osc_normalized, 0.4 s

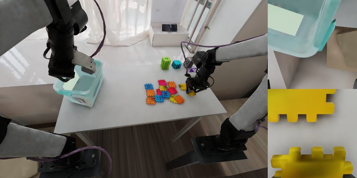R 290 -304 35, -3 0 -100, 2 -100 0, 43. L 246 304 257, 19 33 -92, -98 -3 -21, 61. Camera -92 103 560, 62 -10 -78, -10 -99 5

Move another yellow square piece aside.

[0.000, -0.004, -0.062, 0.004, -0.001, -0.008, 0.38, 0.000, 0.000, 0.000, 0.000, 0.000, 0.000, -0.39]
